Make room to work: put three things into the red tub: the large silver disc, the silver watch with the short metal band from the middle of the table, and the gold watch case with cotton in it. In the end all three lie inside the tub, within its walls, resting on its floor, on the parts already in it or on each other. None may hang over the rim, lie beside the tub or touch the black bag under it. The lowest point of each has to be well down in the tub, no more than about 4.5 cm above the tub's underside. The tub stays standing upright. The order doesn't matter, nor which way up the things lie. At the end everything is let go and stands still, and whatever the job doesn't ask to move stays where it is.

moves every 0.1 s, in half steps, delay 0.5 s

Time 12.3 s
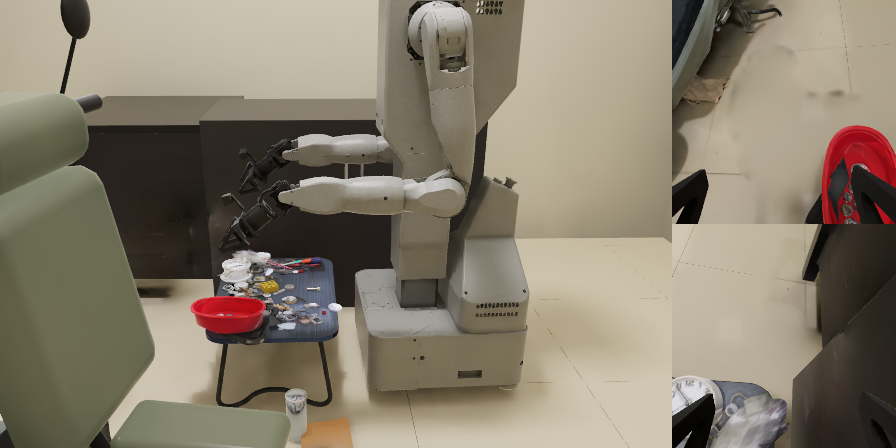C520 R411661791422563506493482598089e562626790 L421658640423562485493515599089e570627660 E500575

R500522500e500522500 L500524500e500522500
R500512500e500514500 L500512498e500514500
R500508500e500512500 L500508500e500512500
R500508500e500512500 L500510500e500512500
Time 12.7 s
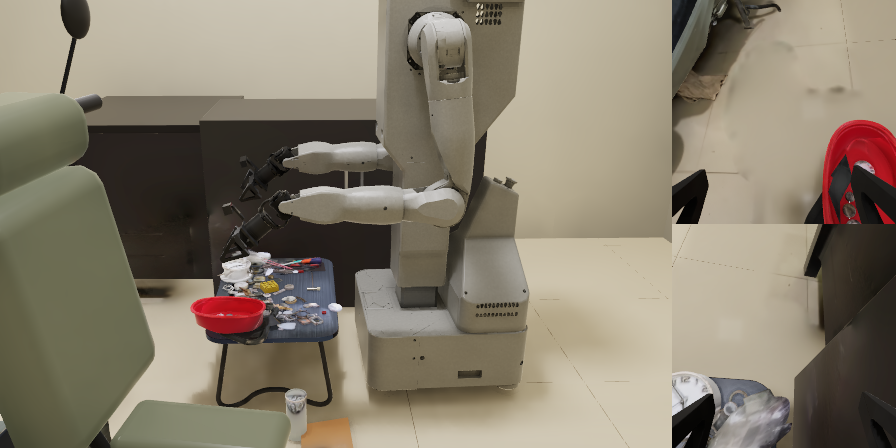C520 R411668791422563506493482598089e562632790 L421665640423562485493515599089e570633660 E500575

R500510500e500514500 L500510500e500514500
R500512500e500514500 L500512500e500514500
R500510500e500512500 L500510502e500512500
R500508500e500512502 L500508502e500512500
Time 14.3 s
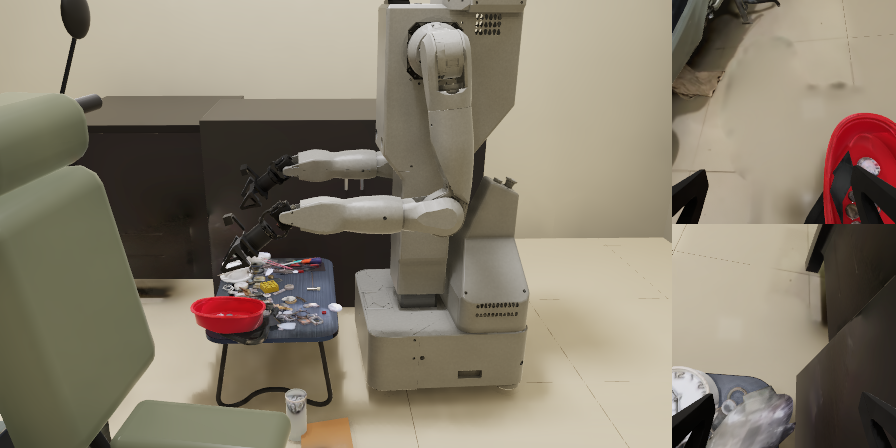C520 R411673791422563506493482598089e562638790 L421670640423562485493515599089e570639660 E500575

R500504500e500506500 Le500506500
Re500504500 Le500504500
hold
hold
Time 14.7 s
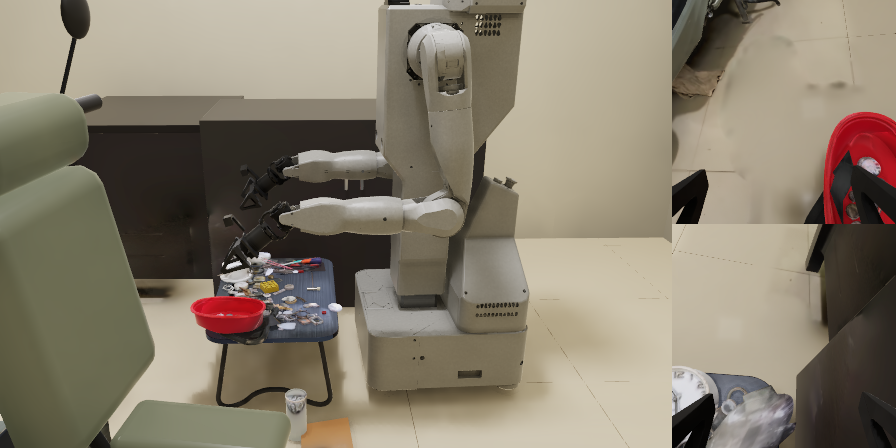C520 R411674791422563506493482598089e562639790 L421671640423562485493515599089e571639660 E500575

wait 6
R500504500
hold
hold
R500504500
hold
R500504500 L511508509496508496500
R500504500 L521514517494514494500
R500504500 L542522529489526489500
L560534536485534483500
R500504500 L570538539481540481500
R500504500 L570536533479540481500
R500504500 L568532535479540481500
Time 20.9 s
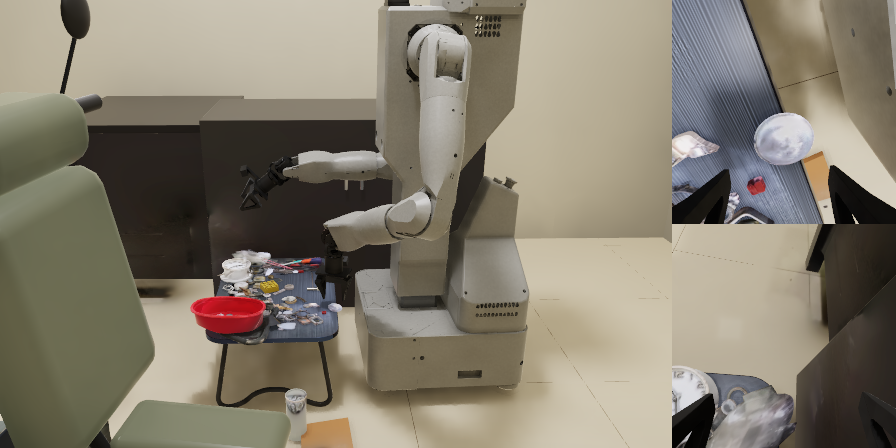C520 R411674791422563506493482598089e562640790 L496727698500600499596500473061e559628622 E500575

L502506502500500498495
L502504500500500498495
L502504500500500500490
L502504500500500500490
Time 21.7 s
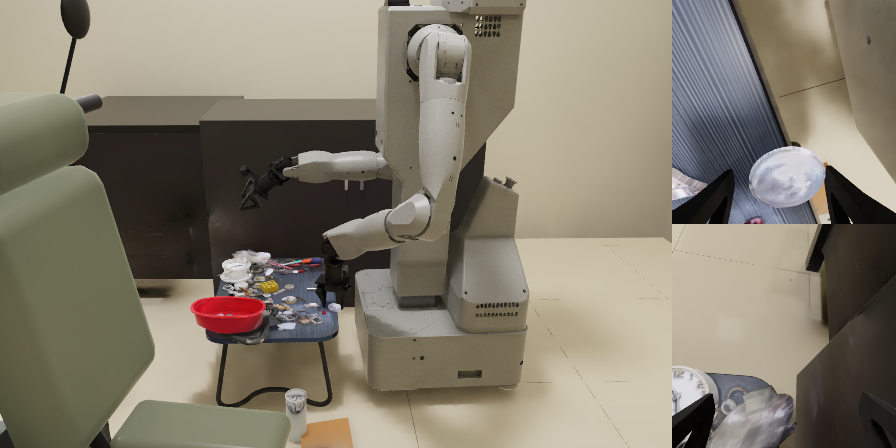C520 R411674791422563506493482598089e562640790 L496733699500600500596500472054e560630625 E500575

L502504500500500500495
L500504500500500500495
R502504500 L500486500500500500495
L502466500500500500505
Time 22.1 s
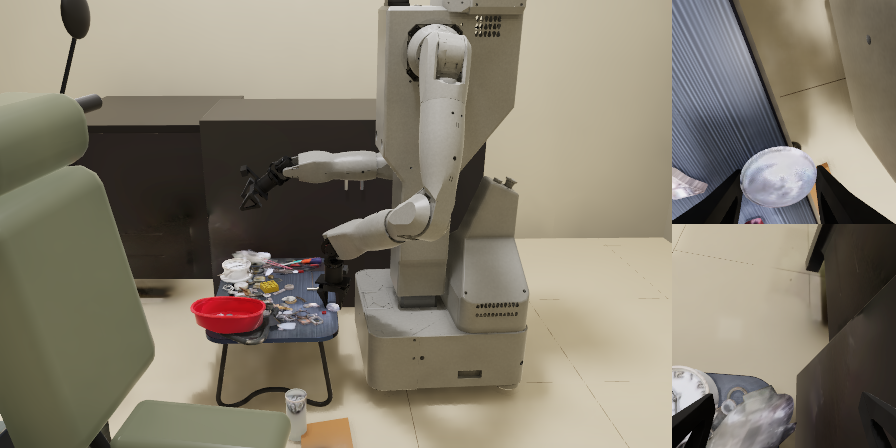C520 R411674791422563506493482598089e562640790 L496733699500600500596500472045e560630625 E500575

L496430500
R500504500 L489408489
L461404477500506502500
L436410468500510504500
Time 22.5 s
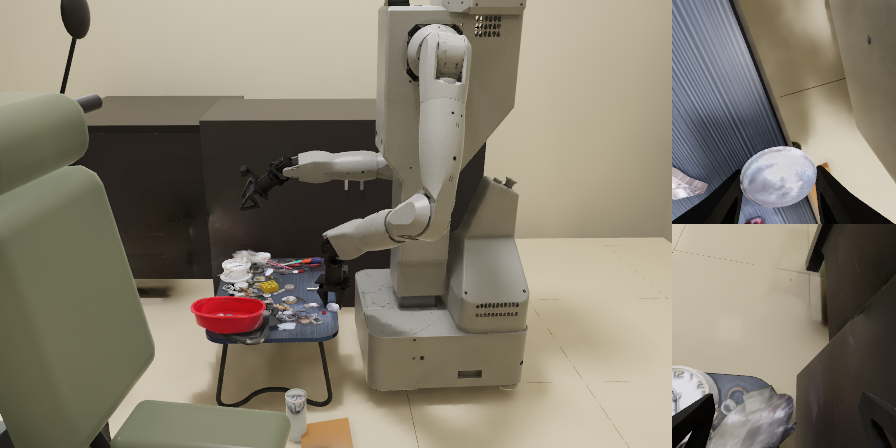C520 R411674791422563506493482598089e562640790 L496733699500600500596500472045e560629624 E500575

R500504498 L432440465500510506500e472484474
R500504500 L442464470500508504500e481492485
L479490487
L504504498
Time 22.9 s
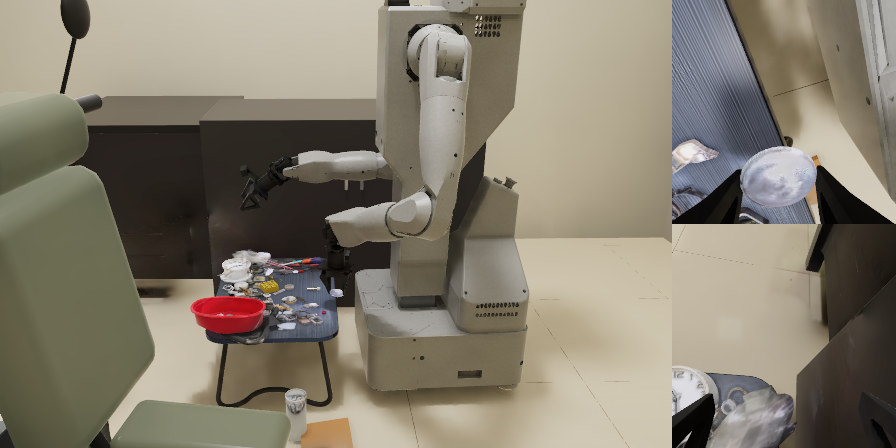C520 R411674791422563506493482598089e562640790 L497716700503600501596497471045e558626619 E500575

L504506500
R500504500
hold
hold
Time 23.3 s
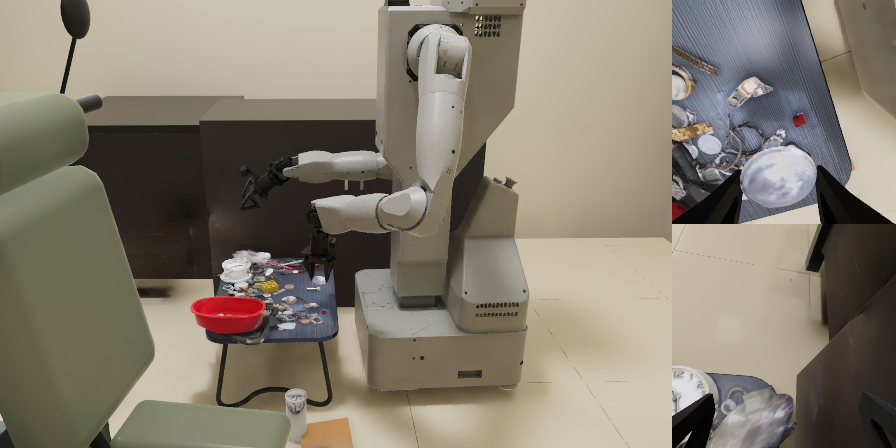C520 R411674791422563506493482598089e562640790 L485707693500600501594500466045e553623614 E500575

hold
hold
hold
hold
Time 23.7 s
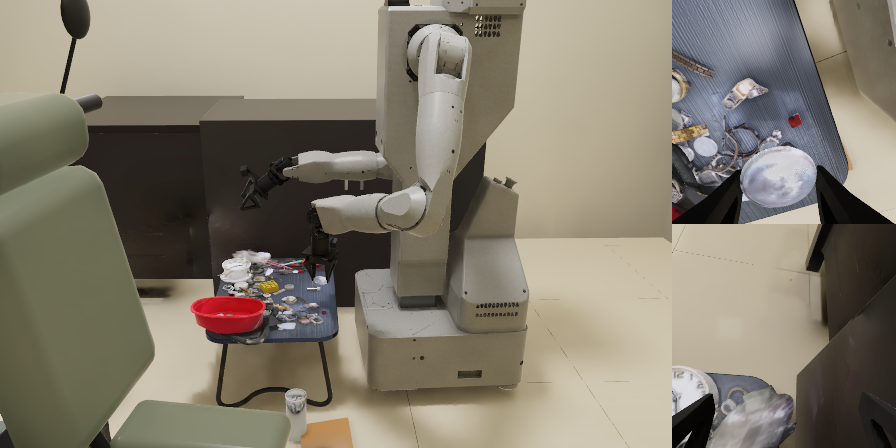C520 R411674791422563506493482598089e562640790 L486707694501600501594500465045e553623614 E500575

R500504500
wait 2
L483502491
L465502482
L430498467
L401492455
L383490448
R500504500 L381492446
L383494448498498504500
L385494450
L383492452
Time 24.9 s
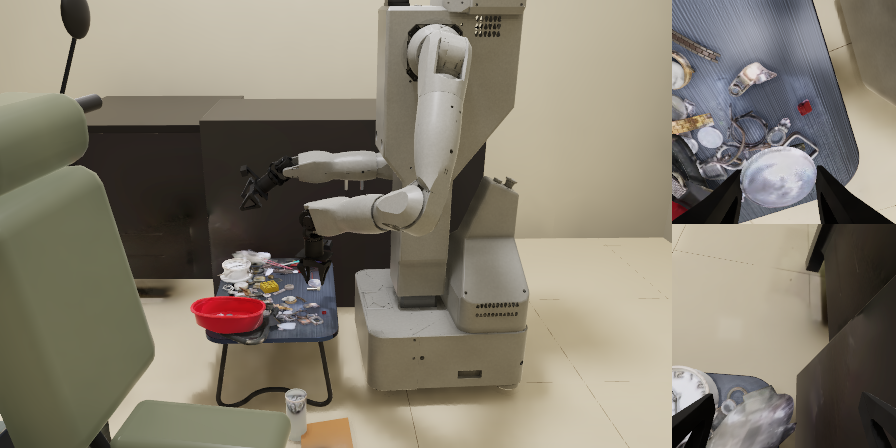C520 R411674791422563506493482598089e562640790 L476707688502600501594498465045e548622614 E500575

R500504500 L381490450
L387508452
L395526457
L433550477
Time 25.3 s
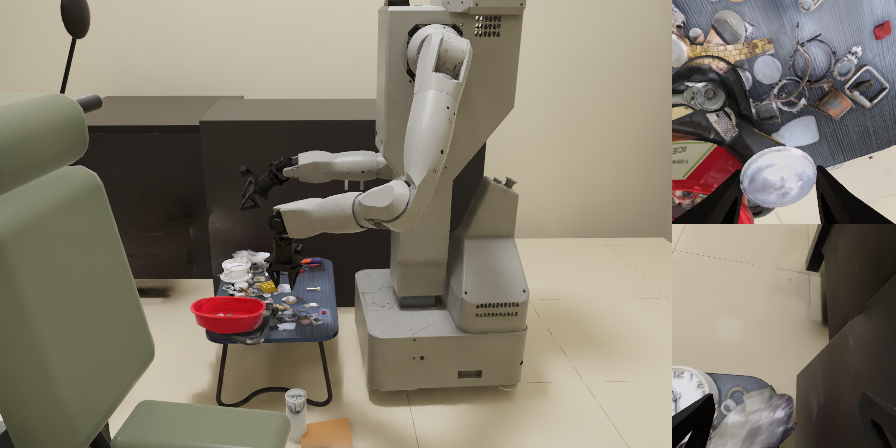C520 R411674791422563506493482598089e562640790 L454706676501600499594499465045e537620616 E500575

L470564498
L495564508
L503556510
L500538506
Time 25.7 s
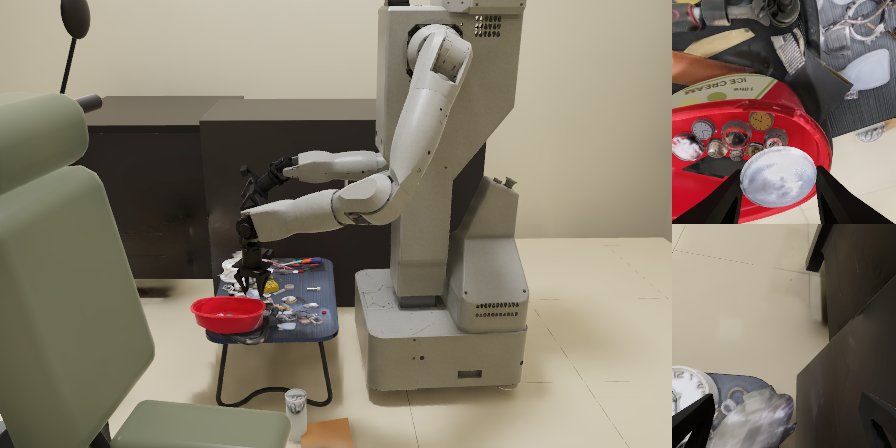C520 R411674791422563506493482598089e562640790 L434707666500600499594500466045e527618620 E500575

L498528504
L498516502500500500514
L498506502500500500512
L496502504500500500508
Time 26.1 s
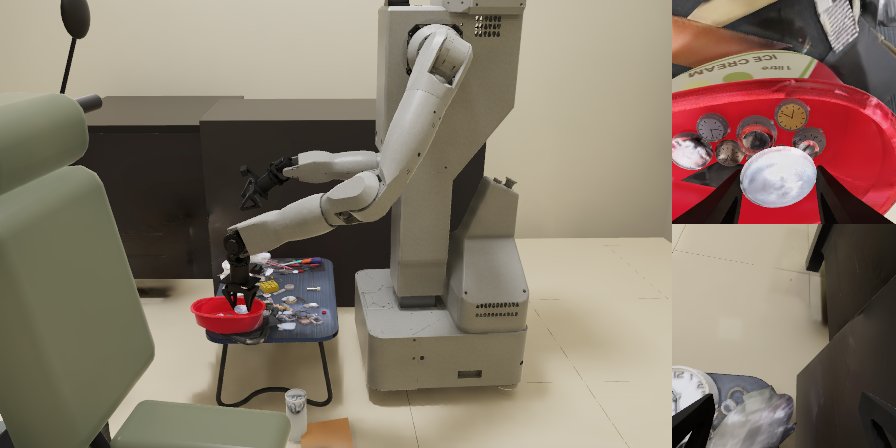C520 R411674791422563506493482598089e562640790 L428718664500600500594500466045e521619628 E500575

L496502504
L496502504
L496502504
hold
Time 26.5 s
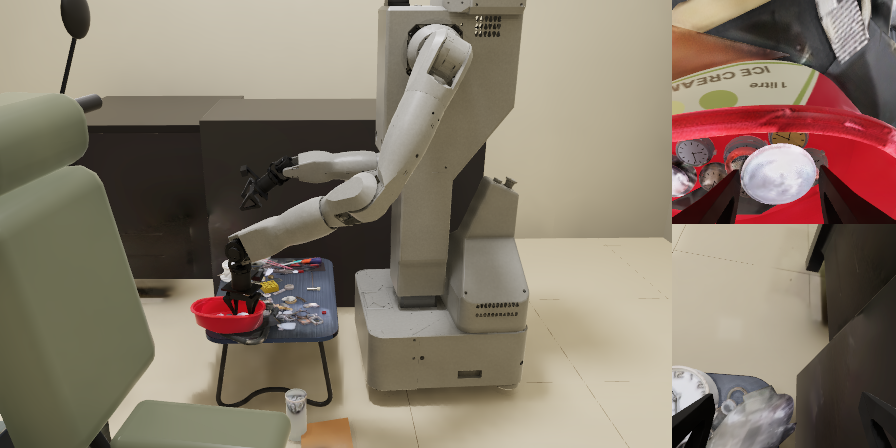C520 R411674791422563506493482598089e562640790 L429723664501600500594499466056e520620631 E500575

hold
R502504500
hold
R500504500
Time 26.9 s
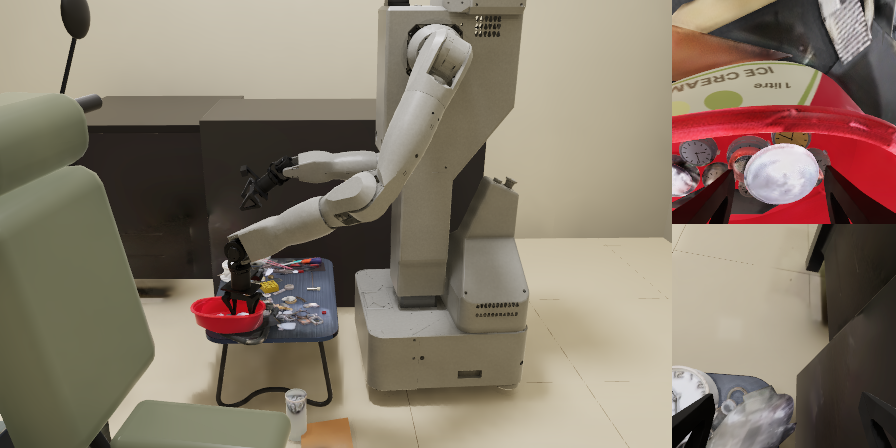C520 R411674791422563506493482598089e562640790 L428722664501600500594499466056e520620631 E500575

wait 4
R500504498
hold
hold
hold
R500504500 L502480500
L500458500
L505424516
L513402521
L530434564500512502500
L545478603500524502500
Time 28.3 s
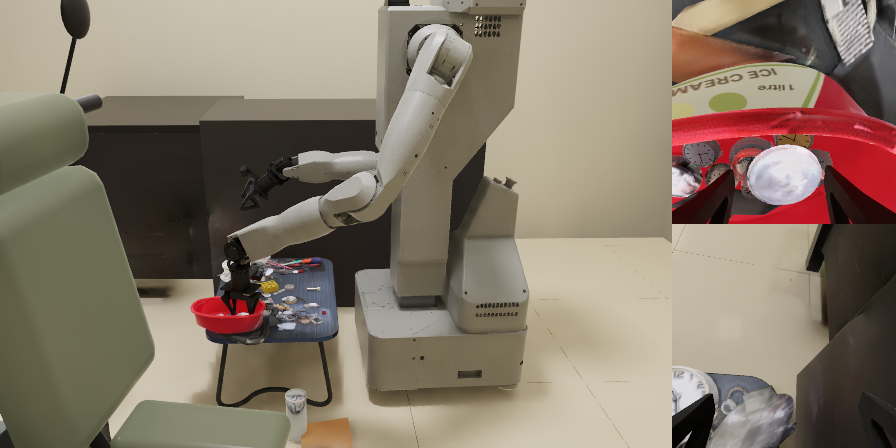C520 R411674791422563506493482598089e562640790 L429721665501600500594499466056e520620630 E500575

L561508630500526500495
L566512645504524498495
L559506640504522498493
L553504630502520500500
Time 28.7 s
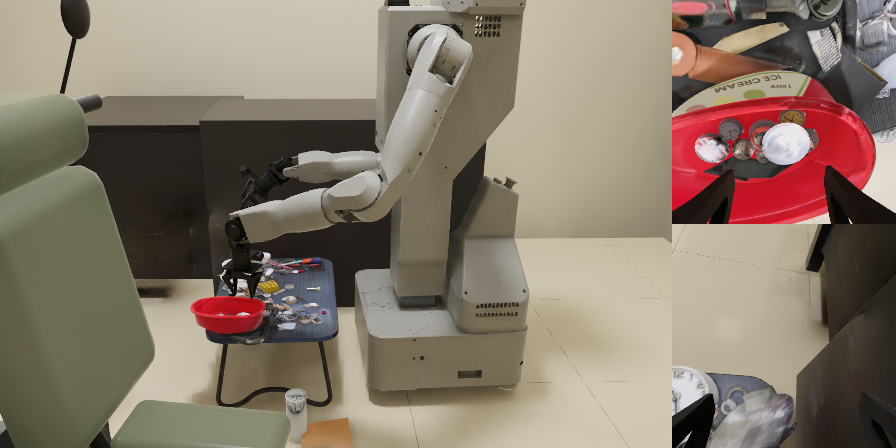C520 R411674791422563506493482598089e562640790 L429704671499600500593501464056e522619626 E500575

L550504628502520500500
L551504632502520500500
L553508634502522500500
L553508634502526500500
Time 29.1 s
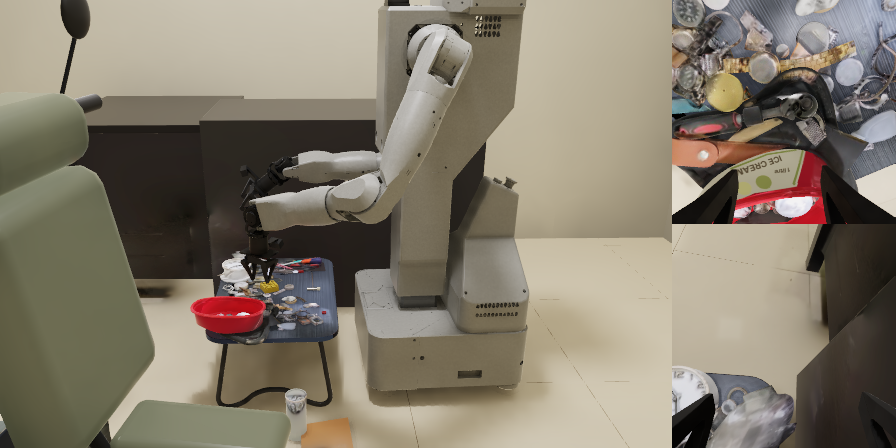C520 R411674791422563506493482598089e562640790 L442706697501600499585499447050e523622632 E500575

L538536595502516500500
L522566556
L507570518
L506566494
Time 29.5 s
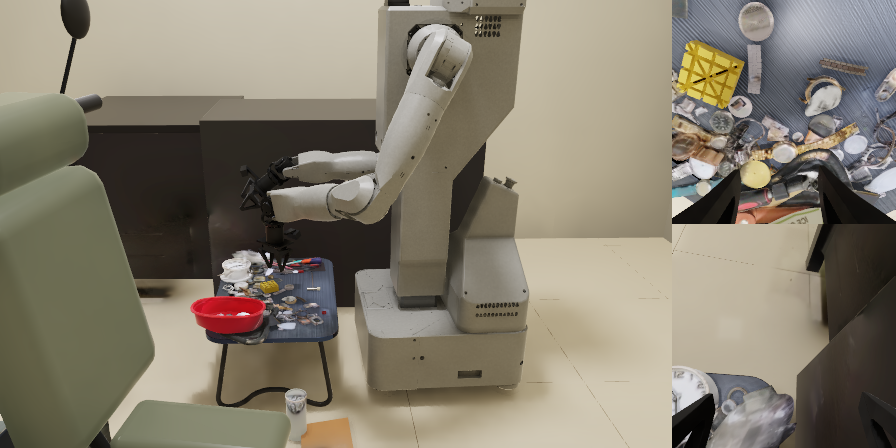C520 R411674791422563506493482598089e562640790 L452706721500600500576500436048e522625643 E500575

L504548496
L504538496
L504520506
L504508506
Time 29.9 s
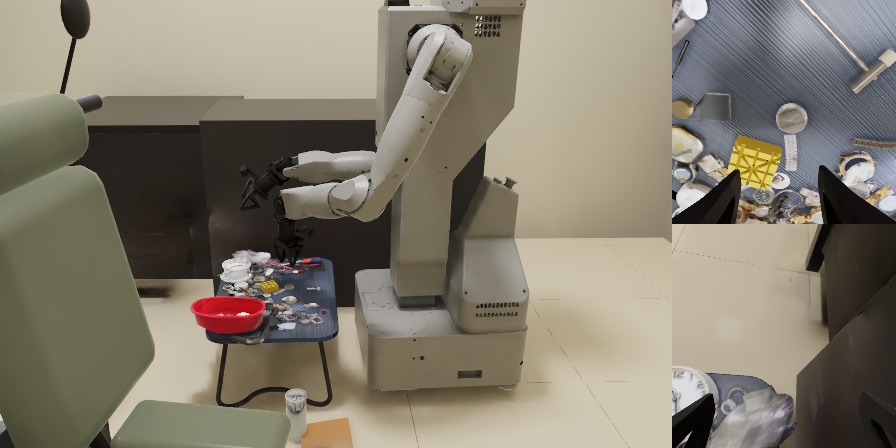C520 R411674791422563506493482598089e562640790 L457713736499600502571502430048e522628654 E500575

L504504502
L504506500
L502506498
L502506498
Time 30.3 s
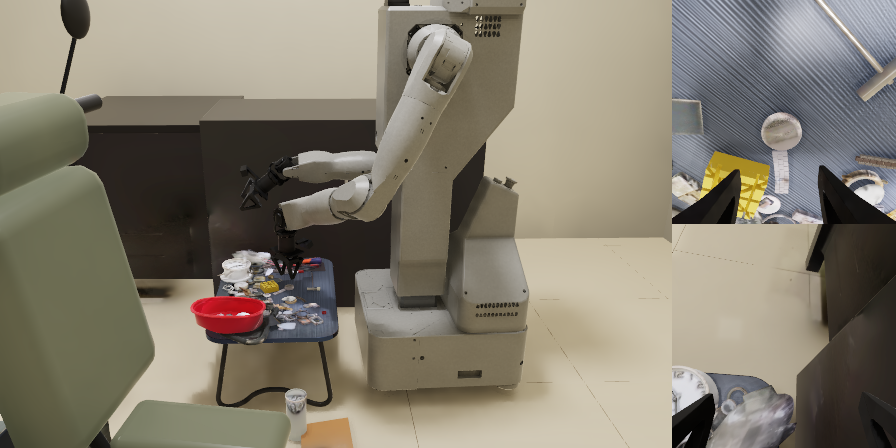C520 R411674791422563506493482598089e562640790 L457722734500600500572500431048e522629657 E500575

L502504500
L502504500
L502504500
L500504500
L500504500
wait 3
R502504500
hold
R500504500
R500504500 L502520498
R502504500 L502536496498500498500
R500504500 L506544496
R500504500 L506542502
L504534506
L502528504
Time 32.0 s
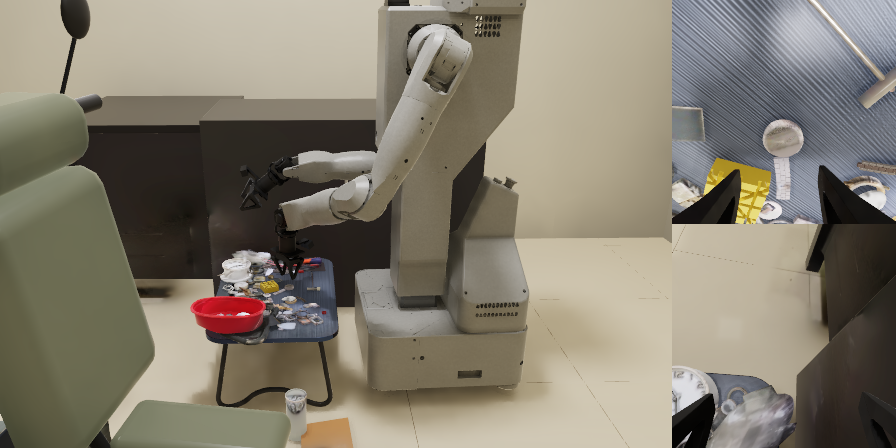C520 R411674791422563506493482598089e562640790 L457723735500600500572501431048e523629658 E500575

R500504500 L502518504
R500504500 L500510504
R500504500 L500506504502500500495
R500504500 L500504502502500500495
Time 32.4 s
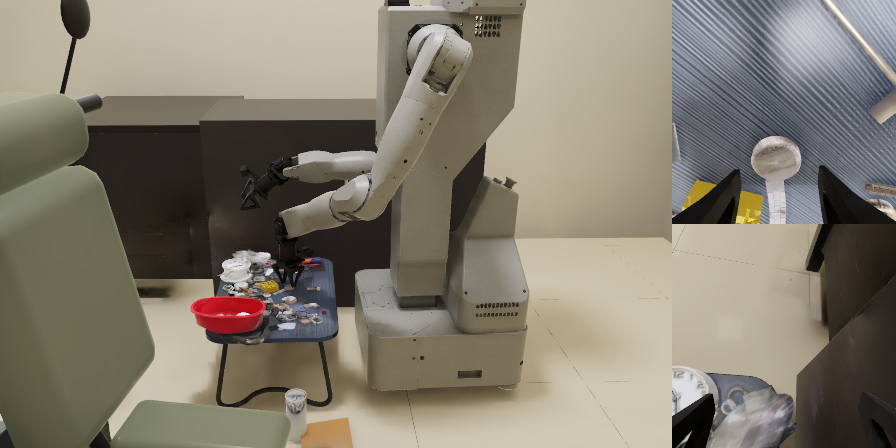C520 R411674791422563506493482598089e562640790 L457730734501600499572499431048e523629661 E500575

R500504500 L502504502500500498490
L502504500500500498490
L500502500500500500490
L500504500500500500490
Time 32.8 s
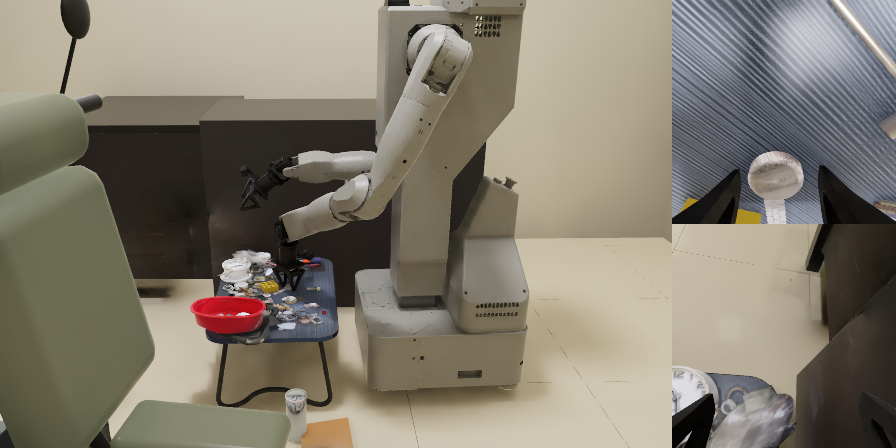C520 R411674791422563506493482598089e562640790 L457733734500600500572499431046e523630663 E500575

R500504500 L500504500500500500490
L500502500500500500490
L500502500500500500495
L500504500500500500495
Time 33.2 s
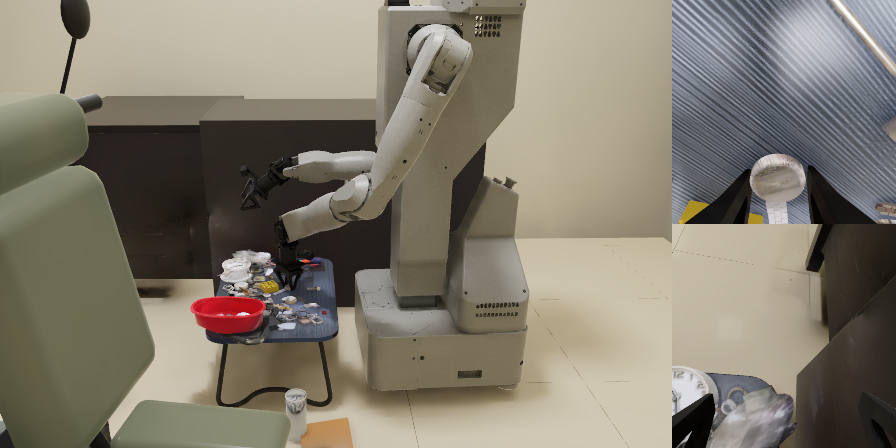C520 R411674791422563506493482598089e562640790 L458733734501600500572499430032e523630663 E500575

L500484500500500500495
L500466500500500500505
L494432500
R500504500 L491410487
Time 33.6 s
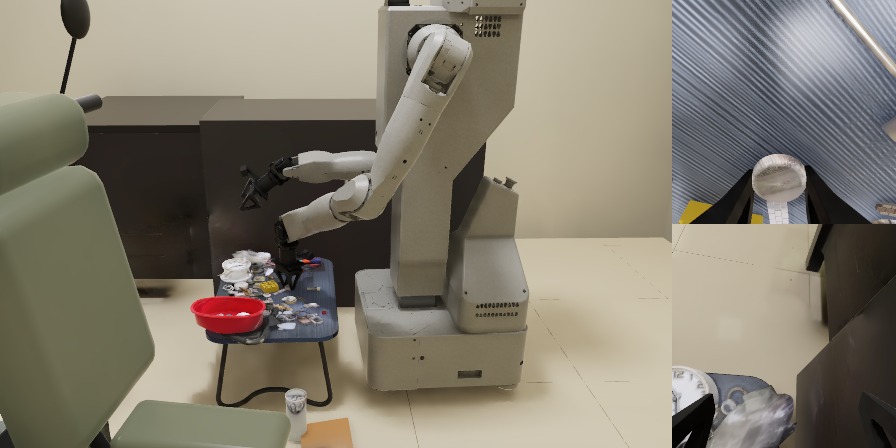C520 R411674791422563506493482598089e562640790 L458733734501600500572499430031e523630663 E500575

L472404466500510502500
L459412449500520502500
L460442445500520502500
L465466450500516502500
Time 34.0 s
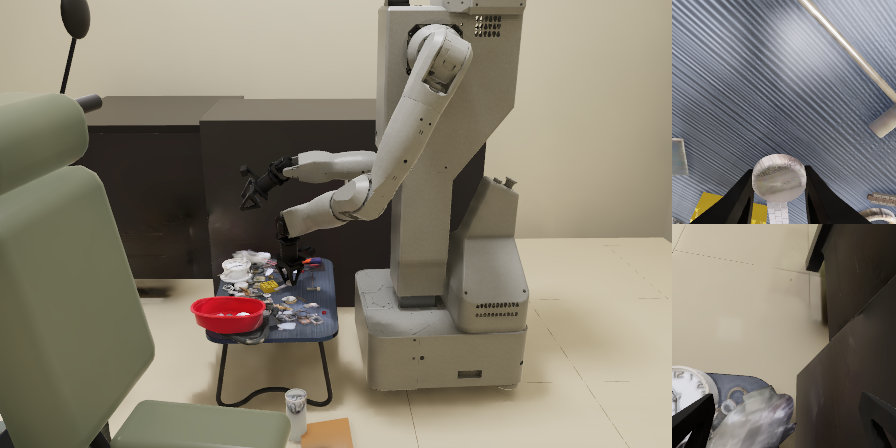C520 R411674791422563506493482598089e562640790 L460726736502600500571498430031e523629659 E500575

L482488471500508502500
L499500490
L504506500
L504504504
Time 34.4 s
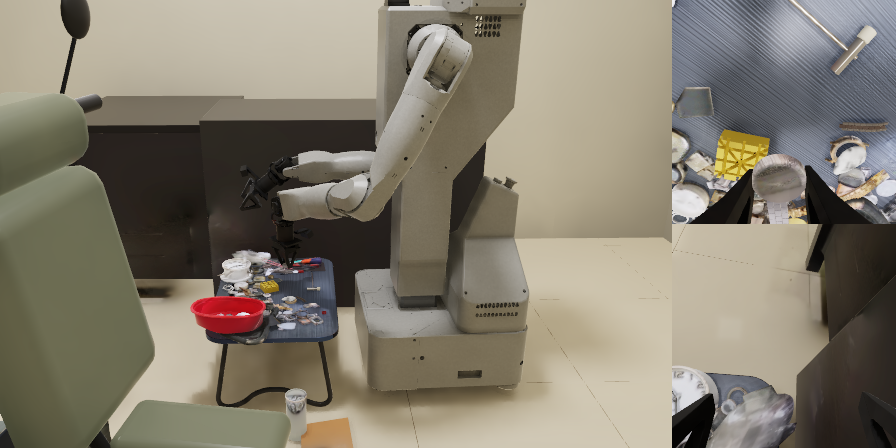C520 R411674791422563506493482598089e562640790 L454708729501600500563499423031e520626649 E500575

L502502504
L500502504
L500502504
hold
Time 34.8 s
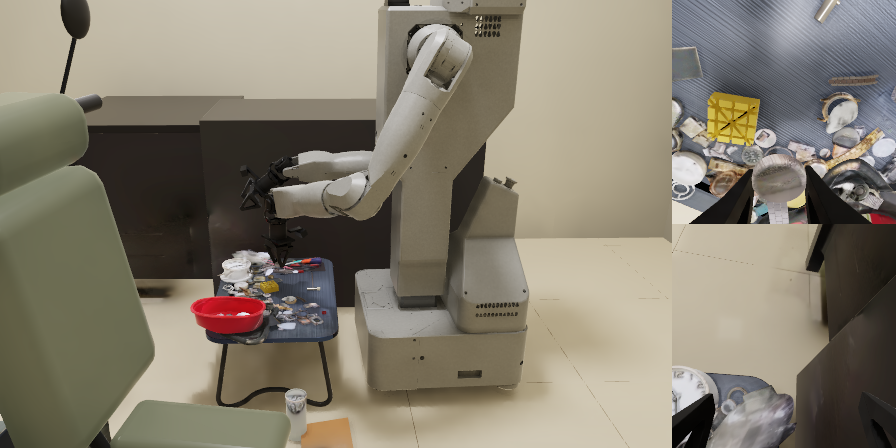C520 R411674791422563506493482598089e562640790 L451707724501600499561499421031e518624644 E500575

hold
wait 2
R502504500
hold
R500504500
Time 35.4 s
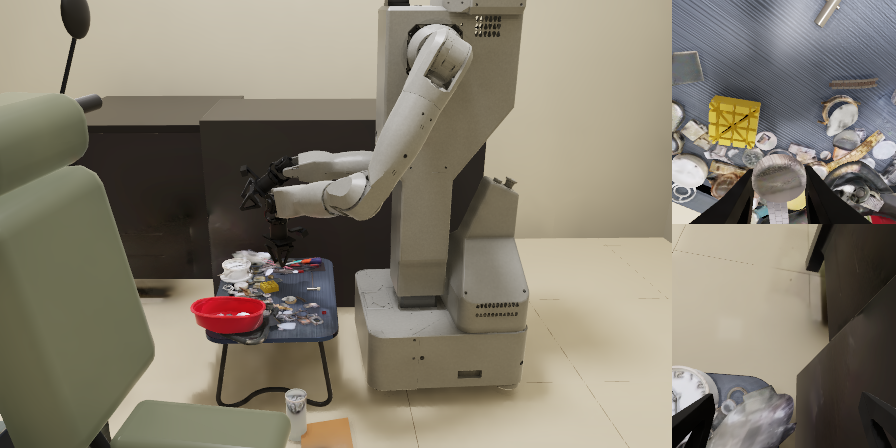C520 R411674791422563506493482598089e562640790 L451707725501600500561499420031e518623644 E500575

R500504500 L489502483500504500500
L478502464500508500500
L457500429498514500500
R500504500 L437500396498518500500
L422498373496518502500
R500504500 L421496366496520502500
L424496373498522502500
L424496377498522502500
L426496375496522500500
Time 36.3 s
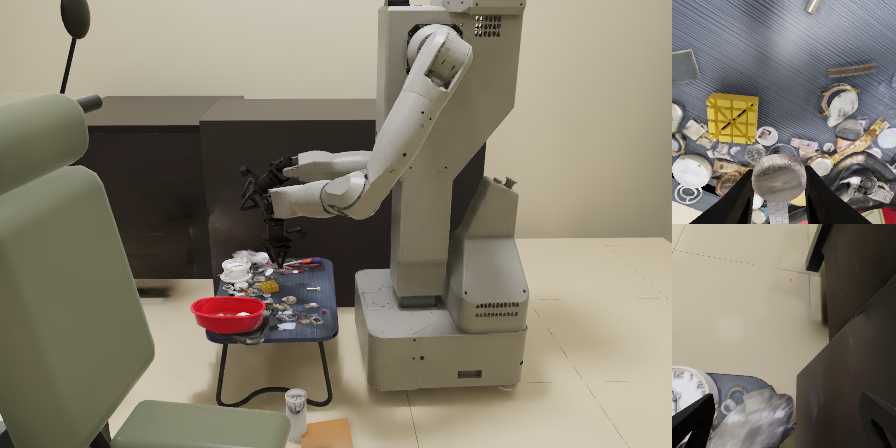C520 R411674791422563506493482598089e562640790 L446707717502600502551501414031e516621640 E500575

L426496375496522500500
L426508379496522502500
L430520383496522502500
L455546419496512502500
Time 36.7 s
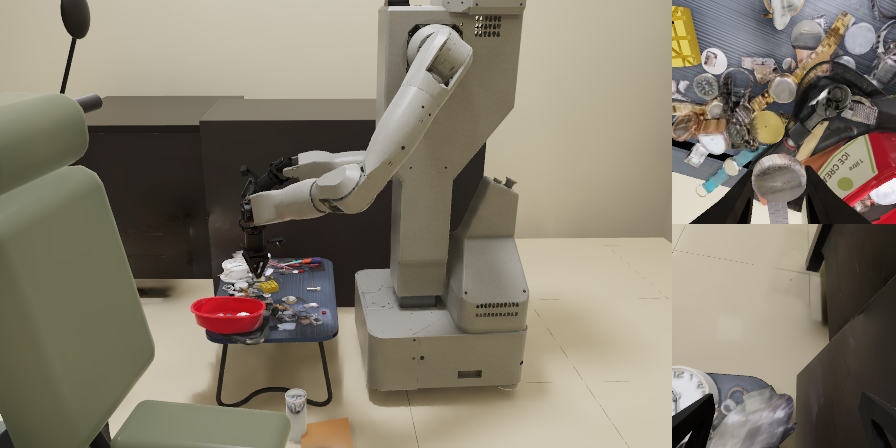C520 R411674791422563506493482598089e562640790 L433705697501600502538502407031e511614631 E500575

L475564454
L495568490e475504540
L505558512e477504541
L493534508
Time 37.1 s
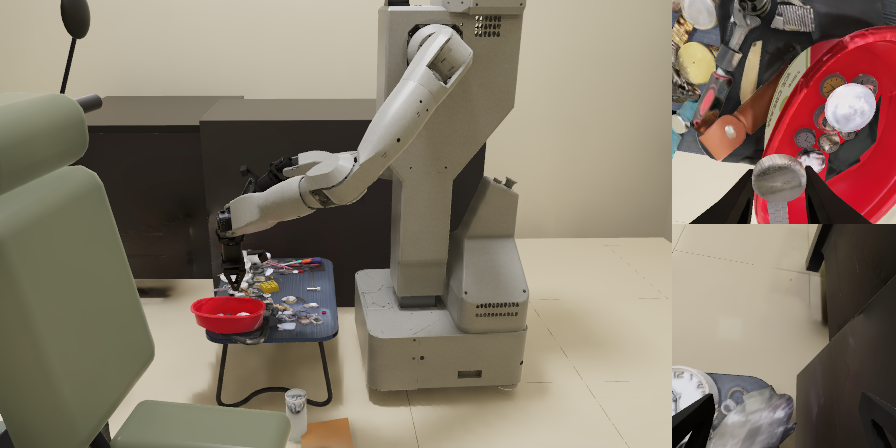C520 R411674791422563506493482598089e562640790 L418707672501600502518502402031e505608627 E500575

L482518497
L488512493498500500514
L497508492498500500512
L500504494498500500508
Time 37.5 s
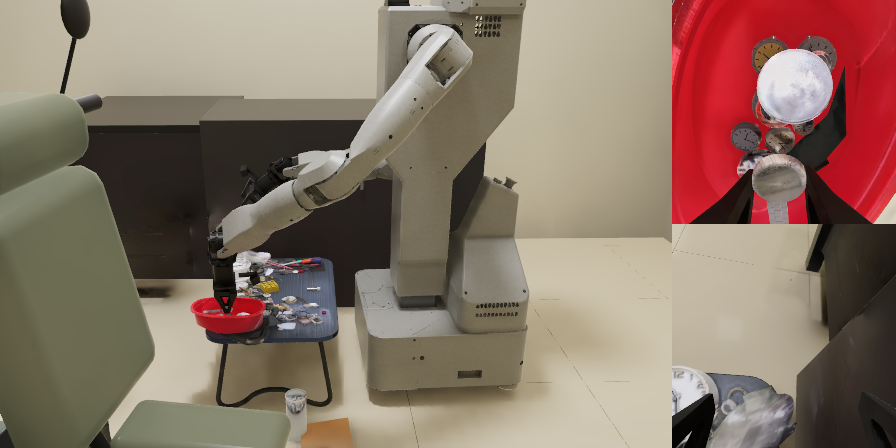C520 R411674791422563506493482598089e562640790 L417719665502600500517500401031e502607631 E500575

L499502492
L498504494
L498504494
L498502494
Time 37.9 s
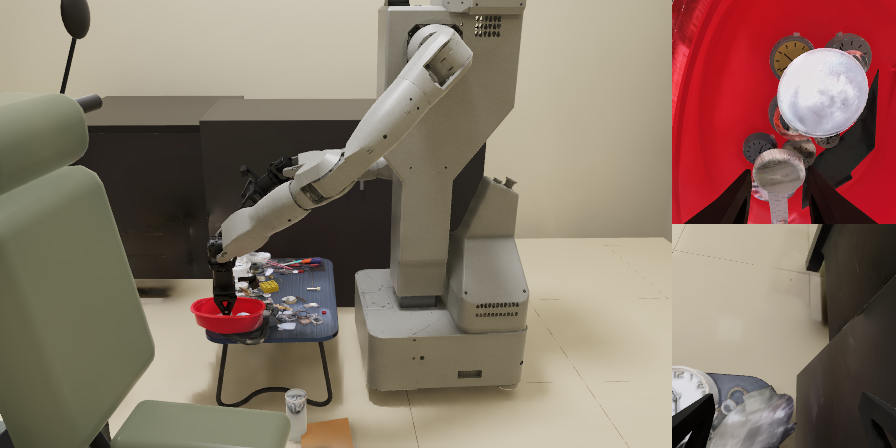C520 R411674791422563506493482598089e562640790 L415722666501600501518500402042e500607636 E500575

L498502496
L500504498
hold
hold
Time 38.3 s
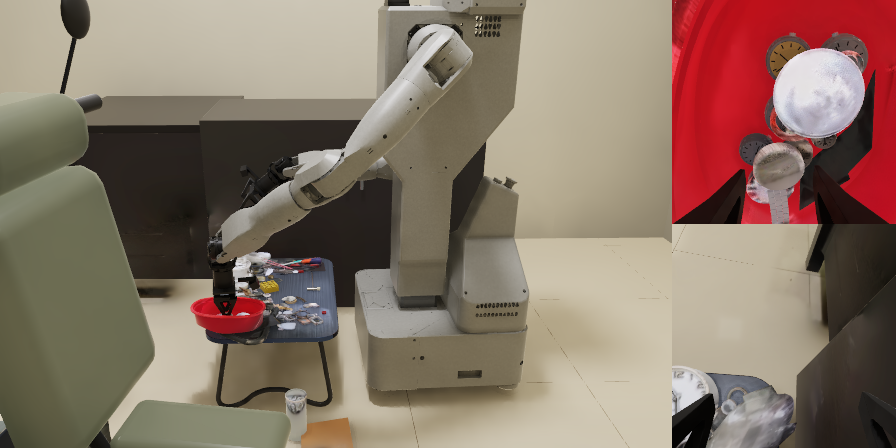C520 R411674791422563506493482598089e562640790 L415722666501600500518500402042e500607636 E500575

hold
hold
R500504500
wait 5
L500484500
L500464500
L505430508
L512406505
L542428535e519476427
L568464561e521490449
L589492578502500500514
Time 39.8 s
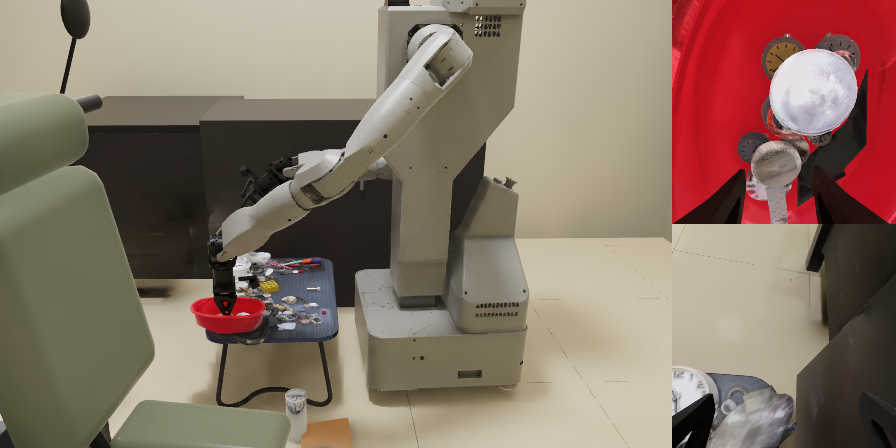C520 R411674791422563506493482598089e562640790 L416720667501600499517499401042e500606634 E500575

L600510599504500498514
L604516595504500498508
L600514591
L596510593
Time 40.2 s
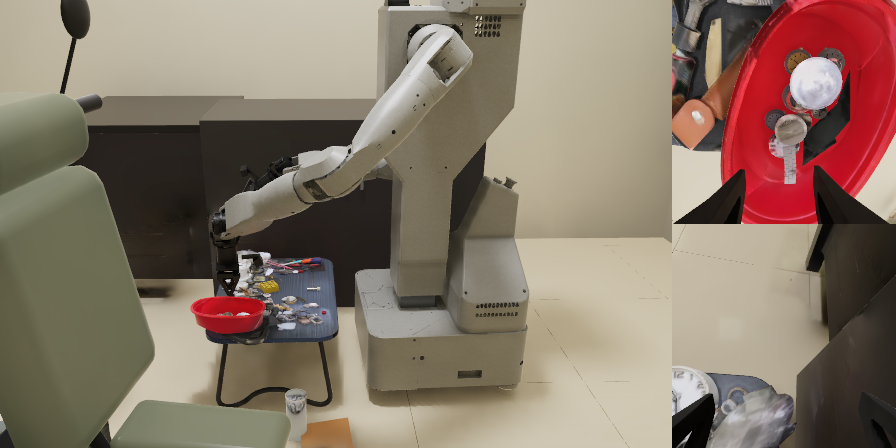C520 R411674791422563506493482598089e562640790 L420704671500600499518499402042e503603622 E500575

L594508593
L592518594
L590526592502500498500
L558550560
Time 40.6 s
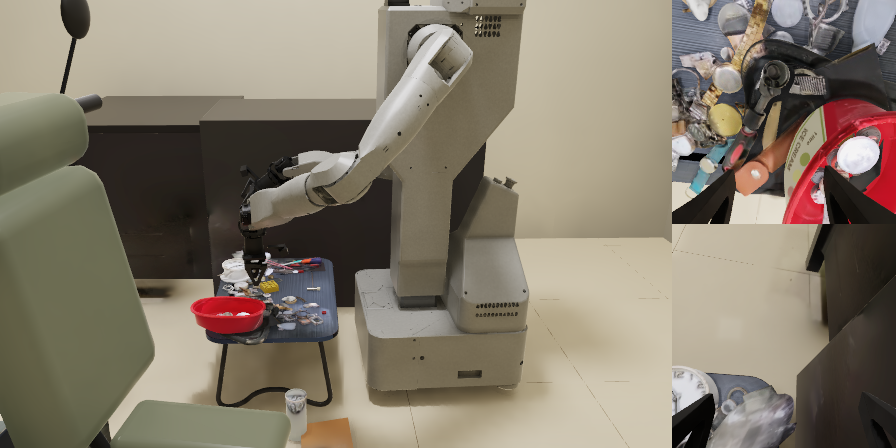C520 R411674791422563506493482598089e562640790 L440704691500600500519500402055e510607620 E500575

L530570532
L510566507
L502552500
L498538500
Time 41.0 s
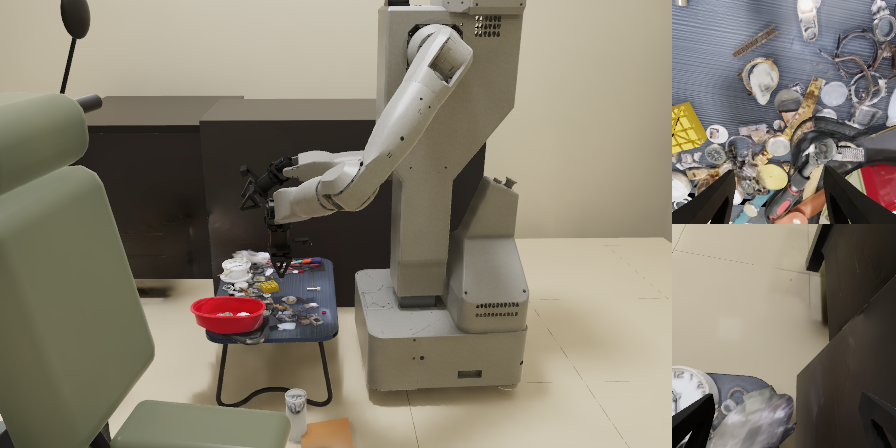C520 R411674791422563506493482598089e562640790 L457707707500600500520500402055e514612624 E500575

L498532500
L501518508
L505510508
L504506504
